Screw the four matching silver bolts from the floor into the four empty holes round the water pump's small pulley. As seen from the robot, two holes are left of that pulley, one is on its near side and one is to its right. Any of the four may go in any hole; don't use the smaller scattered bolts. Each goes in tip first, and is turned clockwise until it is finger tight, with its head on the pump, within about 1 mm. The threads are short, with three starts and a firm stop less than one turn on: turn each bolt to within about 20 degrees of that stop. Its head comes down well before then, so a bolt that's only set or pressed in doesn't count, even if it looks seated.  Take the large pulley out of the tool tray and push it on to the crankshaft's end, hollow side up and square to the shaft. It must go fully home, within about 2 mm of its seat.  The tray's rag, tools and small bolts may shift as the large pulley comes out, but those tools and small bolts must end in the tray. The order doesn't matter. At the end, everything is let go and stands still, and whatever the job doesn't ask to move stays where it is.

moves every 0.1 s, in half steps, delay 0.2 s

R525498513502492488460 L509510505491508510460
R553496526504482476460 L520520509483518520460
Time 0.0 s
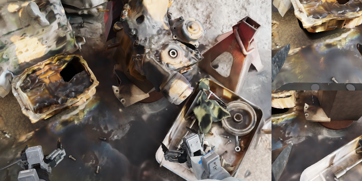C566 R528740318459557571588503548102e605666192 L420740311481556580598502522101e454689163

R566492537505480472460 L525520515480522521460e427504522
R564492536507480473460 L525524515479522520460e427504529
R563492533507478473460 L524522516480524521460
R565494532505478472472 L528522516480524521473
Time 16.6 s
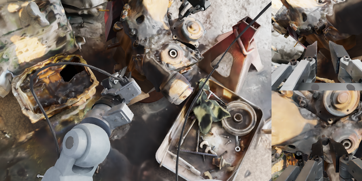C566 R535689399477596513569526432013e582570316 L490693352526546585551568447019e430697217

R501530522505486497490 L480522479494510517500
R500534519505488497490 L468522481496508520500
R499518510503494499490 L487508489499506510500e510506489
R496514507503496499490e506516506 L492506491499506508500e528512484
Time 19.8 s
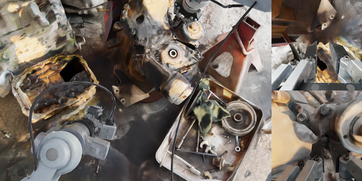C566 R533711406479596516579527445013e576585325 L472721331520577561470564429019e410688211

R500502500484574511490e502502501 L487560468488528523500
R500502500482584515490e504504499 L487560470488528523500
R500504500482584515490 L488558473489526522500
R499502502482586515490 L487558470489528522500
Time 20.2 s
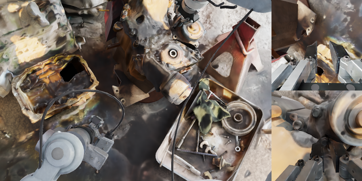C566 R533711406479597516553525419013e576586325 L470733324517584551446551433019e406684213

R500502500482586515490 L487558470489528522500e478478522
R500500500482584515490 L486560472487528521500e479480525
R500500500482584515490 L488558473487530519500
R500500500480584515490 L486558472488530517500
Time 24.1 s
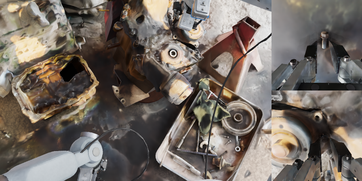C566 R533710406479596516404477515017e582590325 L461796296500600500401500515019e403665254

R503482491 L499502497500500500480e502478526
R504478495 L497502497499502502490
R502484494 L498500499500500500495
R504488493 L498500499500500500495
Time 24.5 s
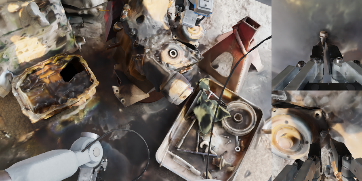C566 R534705406479596517404477514017e584587323 L461796296500600500401500515006e403663257

R503488492 L499500497500500500495e504484520
R502486494 Le504480525
R502486494
R502492494
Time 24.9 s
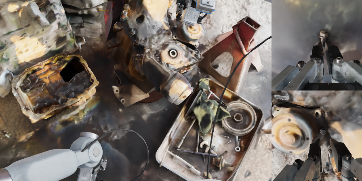C566 R534702405479596517404477514017e585585322 L461796296500600500401500515006e403662258

R501498496
R501502496
R501502496
R501502496
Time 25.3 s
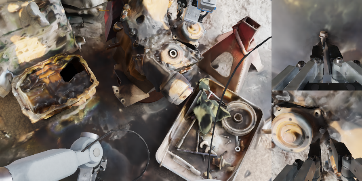C566 R535701405479596517404477514017e585584322 L461796296500600500401500515006e404661259

hold
hold
hold
hold
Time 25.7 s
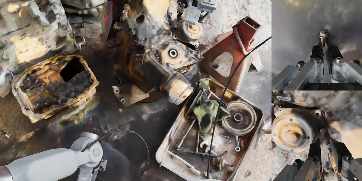C566 R535701404479596516404477515017e586584322 L460796296500600500401500515006e403660259

hold
R498500499503490499500 L500476500
R500500500503480499500 L500450500
R498500499503476497500 L503440516507486498495
R499500504505476497500 L511444531515472494495
R497500501505476497500 L513446530516468490495
R499500502505478497500 L512446527516468490495
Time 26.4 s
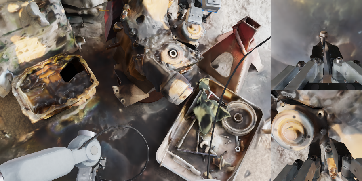C566 R535701404479596515402479500017e585584322 L461788297501600503400500508006e399657258

R497500501503476497500 L512446527516468490495
R502500501504476495500e436462502 L515448524514468490495
R513498506507476492500e470484501 L513448525513468487495
R509500505506476496500 L512448527515468488495
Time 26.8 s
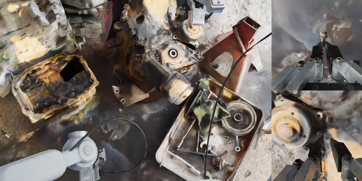C566 R533701403477596514404479482017e580581322 L463777304505599516402507484006e394655252

R499500504505476497500 L510448527515468488495
R495498503505476497500 L516448522513470485495
R496500501505476497500e468486502 L511448525513470485495
R497500503505476497500e458482501 L511448525511470485495
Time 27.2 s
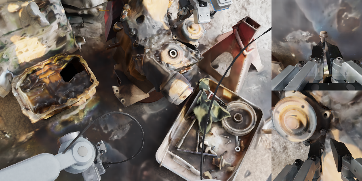C566 R535701404478597514408484464017e577579322 L465766310509596527409519463006e390654246

R505498504506476494500 L511448525512470483495
R503498505506478496500 L510446527513470481495
R499498504505476497500 L510448527511470480495
R497498503505474497500e462490500 L511448529513470481495
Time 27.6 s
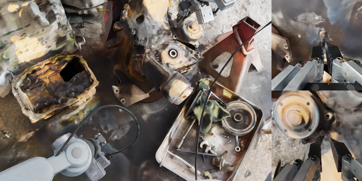C566 R535701404477597513416487448017e572577322 L467756315512592538423533446006e387655240

R497502501505476497500e455488502 L512448527513470479495
R503500503506476496500 L511448523511472478495
R505498504506476496500 L510448527509474478495
R499498504506476496500 L511448529510474476495
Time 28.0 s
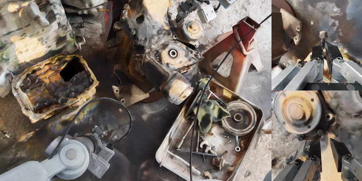C566 R534701403476596512426490433017e567576322 L469745321515586549443548434006e386656235

R495500503505474497500 L509448530512472477495e506530462
R497500503507474498500 L512448527510472476495e513538460
R499502502505476497500e481498500 L515450526509474473495
R499502497505476497500e480498502 L516448528511476474495
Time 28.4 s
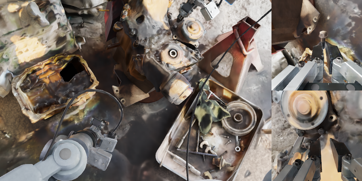C566 R535701404476596512439495421017e565576322 L472735327519579559466561429006e386659229

R499500502506474496500 L513450530511476474495
R501500498503474497500 L518450529509476472495e528546467
R490488491505476497500 L518452529509476472495e535556463
R487478481507476498500 L518452529510478470495
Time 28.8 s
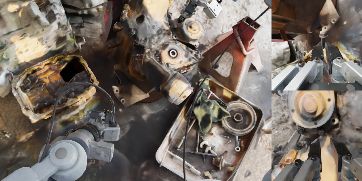C566 R535701404476596510454498411017e563575322 L475724333522570568492571430006e389666224

R480470472505474497500 L518454529508478469495
R481470468505474497500 L515454530508478471495
R481470468504474499500 L522454528508480469495e561560470
R484470467505476497500 L522456530508482469495e573566465
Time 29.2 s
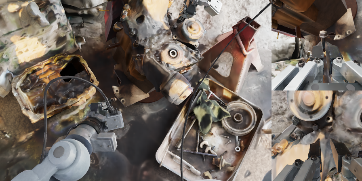C566 R532695399475596510473503404017e563569319 L480713340524559577522574436006e398677218

R480468464505476497500 L525456532507482466495
R475464460505474497500 L525450538507480466495
R477458456505474497500 L536448544507482466495
R473454453504474499500e514458465 L544446546507484466495e607556508
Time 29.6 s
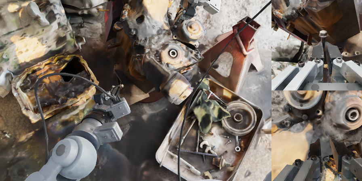C566 R529690393475596510488507401017e563563315 L485704346527549583544570444006e411687215

R471452453504474499500e519460462 L547450549507486466495e620554508
R468452449504476499500 L552456547505486466495
R470450450504474499500 L549458550505486466495
R470452450504474499500 L553458549503488465495
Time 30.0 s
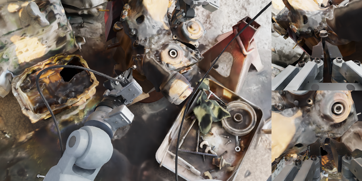C566 R525680384475596509506511401017e564554307 L496691356529537588566560454006e431697217

R470452450505474497500 L551460549503488465495
R470452450505474497500e520470460 L554458547506490464495
R474458458506474500500e527478469 L546468540506492464495
R478468465506474502500 L533480534503490465495e501496528
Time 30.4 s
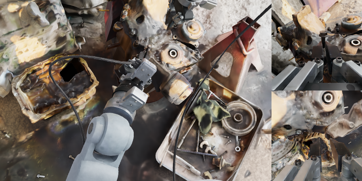C566 R520670375475596508524514404017e565547299 L508680366529525592582542462006e450701222

R487484481503484499500 L515496520501494484495e484496522
R494494494 L507502504
L497506501
L497504501
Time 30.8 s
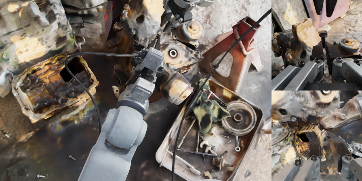C566 R516665369474596507537517408017e568544295 L514675371529517594591526467006e456701226

L497504501
L497502501
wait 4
R497514501497512501500
R497524501496520501500
R498526499496518501500
R498516499498510499500
R496512499e516510509
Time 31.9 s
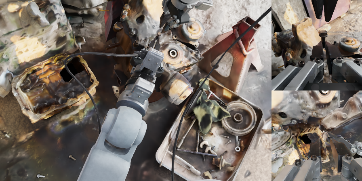C566 R516667370474596508529515406017e567544296 L514675371529517594591527467006e455701226

R494514498e519512513
R494516498
R497516497
R498514499
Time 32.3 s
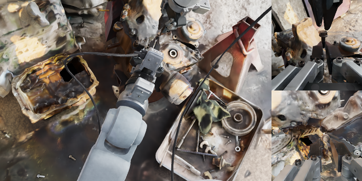C566 R515670370475596508526515405017e568546297 L514676371529517594591527467006e455701226

R498512499
R500508500
Re509504503
hold
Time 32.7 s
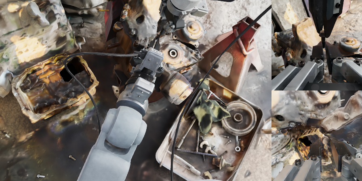C566 R514673370475596508526515405017e568547299 L514676371529517594591527467006e455701226

hold
hold
hold
hold
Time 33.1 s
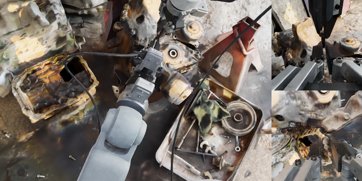C566 R514673370475596508526515405017e569547299 L514676371529517594591527467006e455701226

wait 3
R500500500500500500483
R500500500500500500483
R500500500500500500488
R500500500500500500488
R500500500500500500488
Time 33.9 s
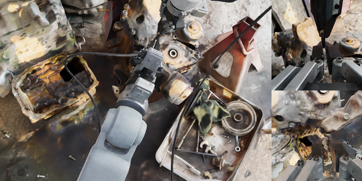C566 R514673370475596508526515405013e569547299 L514676371529517594591527467006e455701226

L500500500500500500515
L500500500500500500515
L500500500500500500512
hold
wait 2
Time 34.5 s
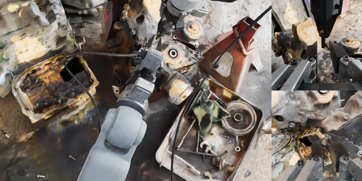C566 R514673370475596508526515405013e569548299 L514676371529517594591527467019e455701226

hold
R518512516504490499490 L494498481
R535524535509480497490 L489494463
R547532543509478497490 L475510456e446500465
R544530544509476497490 L461526460e427498459
R544530544509476497490 L451536465
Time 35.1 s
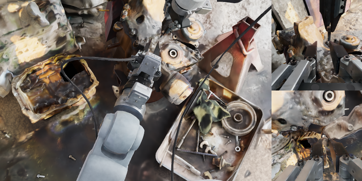C566 R520677375475596510538519410013e570550302 L511676366529517594591526467019e451701221

R544530544510476495490 L453532463
R545530542508478494490 L451536463
R543532542508478494490 L451538463e443486449
R540536545510476495490 L453538463488498492500e457488458
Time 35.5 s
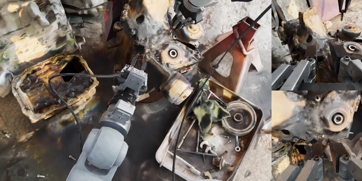C566 R528683383477596512553523419013e572555307 L502683360529517594590527467019e440700213

R537540542509476497490 L453538465477494486500
R525544533508480496490 L458528467476494484500
R515542524506484496490 L463524473479494487500
R507536517506484496490e515530520 L469520479484494491500
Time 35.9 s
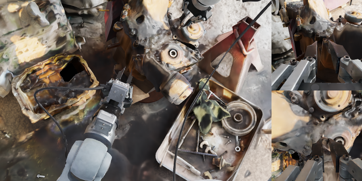C566 R535690391477596515567526431013e572561312 L492692353528526592593517467019e434699204

R503518509503492497490e522520509 L485508487492498493500e478492495
R492514506502494501490 L489508488493498496500e473492498
R490516505504492499490 L486510491492498497500
R493520502503492499490 L490510491493498496500
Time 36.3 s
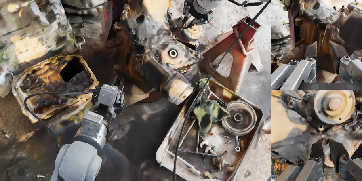C566 R537697394479596516574526438013e574566315 L486696349527534590595507468019e433698201

R496516501501494498490 L488508492495496496500
R493514502503494499490e511514506 L490510491495498496500e482494496
R492512504503494499490e515514505 L490508491495498496500e475492500
R494512500500494500490 L490506492494498498500
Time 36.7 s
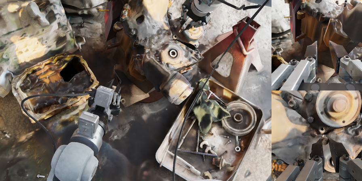C566 R536700395479596517577527442013e574568317 L484698347527538589595503470019e431697200

R496512501501494498490 L496504492495498496500
R497506503 L496500499
R496502501 Le482494504
R496498501 Le479492506
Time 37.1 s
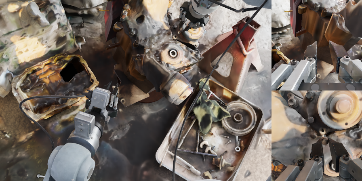C566 R536703395479596517579527445013e575570318 L482700346526541587596500471019e428696200

R496498501
L503498499
hold
hold
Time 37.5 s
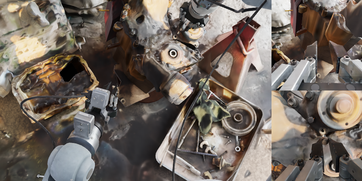C566 R536703395479596517579527445013e575571318 L482700346526541587596500471019e426696200

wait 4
R496514505 L480516485487496494500
R493528508 L457530471477490488500
R496532505 L444536473475486487500
R496526505 L456542475476488490500e432464507
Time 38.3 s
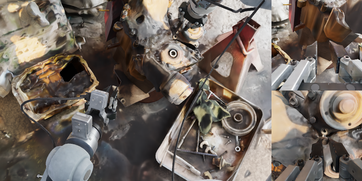C566 R535704396479596517580527446013e574571319 L480703343526546585596493474019e423694200

R496522505 L465550473474488489500e451472507
R495520503 L464554475474486489500
R497518501 L465558478476486490500
R497516503e504514506 L463562477474484489500e482488503
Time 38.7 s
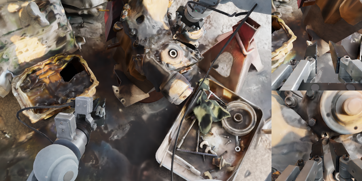C566 R534710397479596517580527446013e572575321 L471713337524559577597480486019e411688201

R497512501e507512504 L461564477473482491500e481488506
R496508499 L463560479475482494500
R498504499493538508490 L468562477473482491500
R498502499484576516490 L465562478473480491500e493496508
